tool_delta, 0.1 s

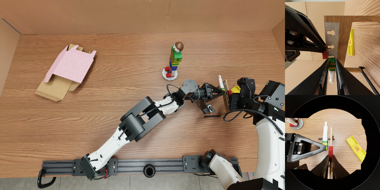R 389 641 228, -1 82 58, 100 0 1, 11. L 362 669 257, 100 -1 2, 1 100 0, 19. Camera 784, 0 94 35, 100 0 0

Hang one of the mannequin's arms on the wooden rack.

R500500500500500500489 L500500502500499500488
